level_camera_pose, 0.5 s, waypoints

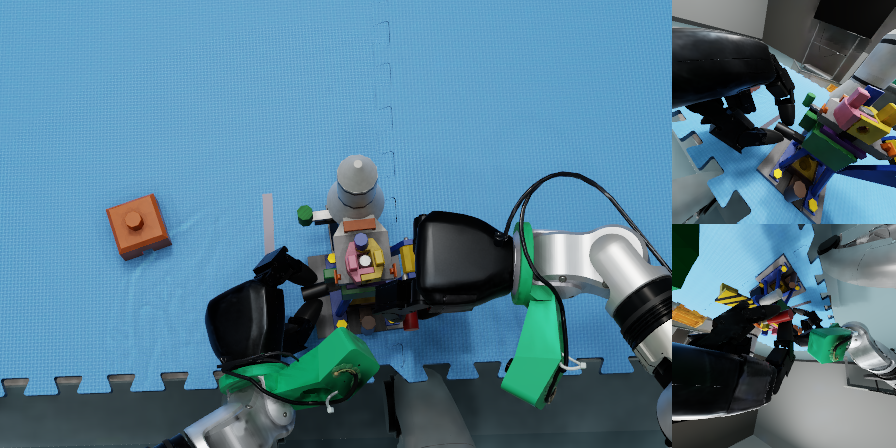R 68 881 184, -38 92 -8, -91 -39 -17, 14, tips -2 72 132, -1 92 130, -43 38 56. L -29 970 218, 45 78 43, 23 37 -90, 15, tips 11 -76 131, 10 -94 131, -37 -38 67. Camera 1040, 0 96 29, 100 0 0
R517720296462592492409461483014t500500500i500500500m500500500 L493742305545578543523537410015t500500500i500500500m500500500

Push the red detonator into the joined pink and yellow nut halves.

R512724295462592491409461482000 L493742305545578543523537410000
